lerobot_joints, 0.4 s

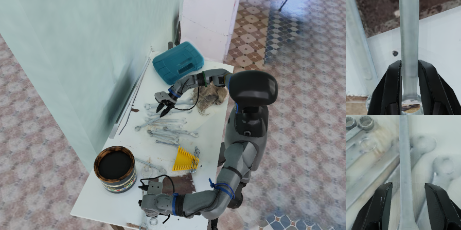R joints -51 -54 48 18 53 29 29, 367 -147 29, 49 52 -71, 72 -69 -1, 30. L joints -59 87 -69 21 -17 0 -71, 256 303 33, 1 -17 -98, -99 -12 1, 14. Camera 121 562 980, 15 -59 -79, -97 -24 0
{"right_j1.pos": -51.3, "right_j2.pos": -54.2, "right_j3.pos": 47.9, "right_j4.pos": 17.7, "right_j5.pos": 52.6, "right_j6.pos": 29.5, "right_j7.pos": 29.2, "right_grip.pos": 36, "left_j1.pos": -59.4, "left_j2.pos": 86.9, "left_j3.pos": -69.3, "left_j4.pos": 20.8, "left_j5.pos": -16.8, "left_j6.pos": -0.3, "left_j7.pos": -71.3, "left_grip.pos": 17}

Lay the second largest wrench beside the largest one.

{"right_j1.pos": -51.2, "right_j2.pos": -52.5, "right_j3.pos": 49.2, "right_j4.pos": 20.0, "right_j5.pos": 51.0, "right_j6.pos": 27.6, "right_j7.pos": 29.8, "right_grip.pos": 35, "left_j1.pos": -57.9, "left_j2.pos": 86.0, "left_j3.pos": -69.9, "left_j4.pos": 22.7, "left_j5.pos": -16.8, "left_j6.pos": -1.7, "left_j7.pos": -70.0, "left_grip.pos": 0}
